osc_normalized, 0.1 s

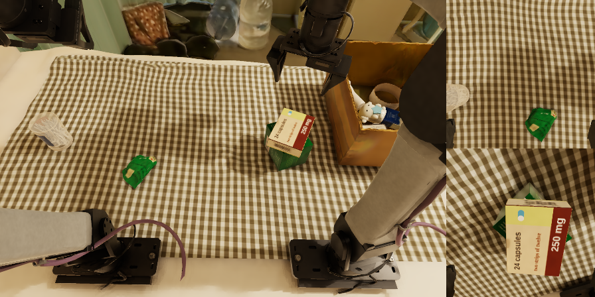R 306 -152 204, -5 1 -100, -42 -91 1, 90. L 279 271 313, 48 -1 -88, -2 -100 0, 90. Camera -70 -3 548, 53 2 -85, 2 -100 -1

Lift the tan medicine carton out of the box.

[-0.010, -0.003, -0.020, 0.001, 0.004, 0.007, -1.00, 0.000, 0.000, 0.000, 0.000, 0.000, 0.000, -1.00]
